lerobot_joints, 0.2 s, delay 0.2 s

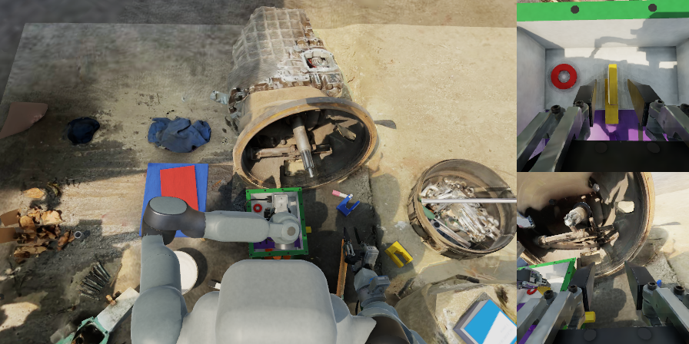R joints -114 47 22 116 41 21 12, 335 -265 285, 94 14 -32, 7 -97 -21, 34. L joints 6 -77 76 -86 -118 -8 -72, 446 -25 145, 47 7 -88, 7 -100 -5, 34. Camera 7 17 1583, 38 1 -93, 2 -100 -1
{"right_j1.pos": -113.9, "right_j2.pos": 47.2, "right_j3.pos": 21.6, "right_j4.pos": 115.9, "right_j5.pos": 40.9, "right_j6.pos": 20.6, "right_j7.pos": 12.3, "right_grip.pos": 33, "left_j1.pos": 6.2, "left_j2.pos": -76.9, "left_j3.pos": 76.0, "left_j4.pos": -86.1, "left_j5.pos": -118.5, "left_j6.pos": -8.5, "left_j7.pos": -71.6, "left_grip.pos": 34}

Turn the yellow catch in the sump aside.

{"right_j1.pos": -113.9, "right_j2.pos": 47.2, "right_j3.pos": 21.5, "right_j4.pos": 115.9, "right_j5.pos": 40.9, "right_j6.pos": 20.6, "right_j7.pos": 12.3, "right_grip.pos": 33, "left_j1.pos": 6.2, "left_j2.pos": -76.9, "left_j3.pos": 76.0, "left_j4.pos": -86.1, "left_j5.pos": -118.5, "left_j6.pos": -8.5, "left_j7.pos": -71.6, "left_grip.pos": 0}
